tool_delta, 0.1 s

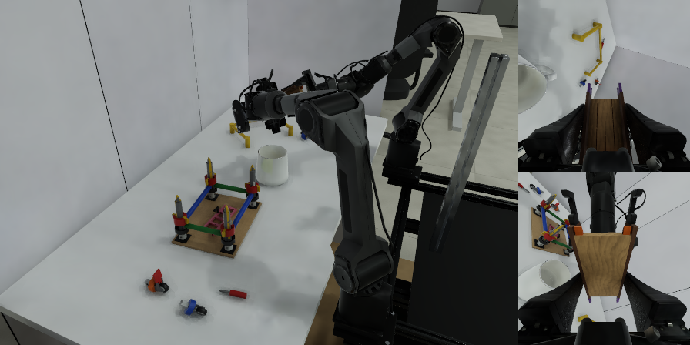R 85 426 1009, -93 10 -36, -26 -86 44, 66. L 44 438 1009, 22 38 90, -26 -86 43, 66. Camera 643, 0 55 84, 100 0 0

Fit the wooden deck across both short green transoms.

R500500500500500500489 L500500500500500500483
